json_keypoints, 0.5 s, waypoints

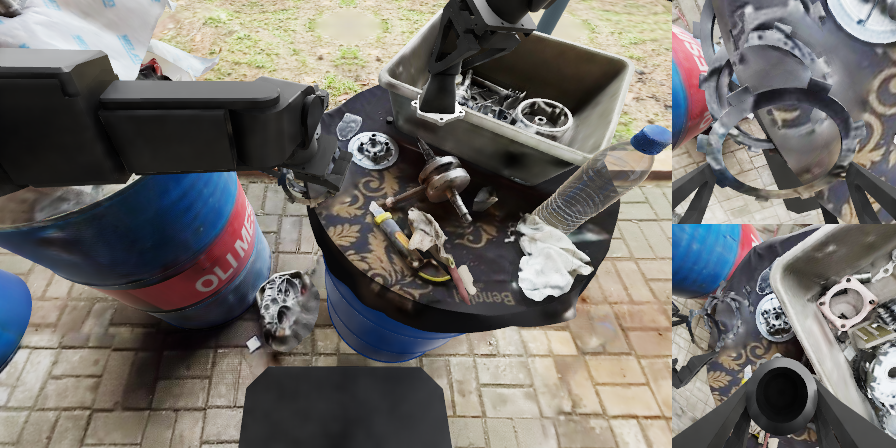R 629 -132 194, 17 38 -91, 45 -85 -27, 43. L 538 75 47, 16 -7 -99, -32 -95 1, 98. Base. Camera 219 25 448, 50 0 -87, 0 -100 0
{"right": {"points": [609.4, -177.7, 302.9, 615.3, -105.4, 202.3, 643.7, -158.7, 185.3]}, "left": {"points": [519.1, 83.3, 165.7, 518.8, 19.2, 48.2, 556.8, 131.3, 46.6]}, "base": [0.0, 0.0, 0.000]}

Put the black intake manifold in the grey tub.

{"right": {"points": [724.6, -201.1, 295.1, 744.6, -138.2, 192.4, 761.0, -178.3, 180.9]}, "left": {"points": [569.8, 11.7, 175.6, 585.7, -52.6, 63.0, 620.2, 44.5, 59.7]}, "base": [0.0, -0.2, 0.000]}
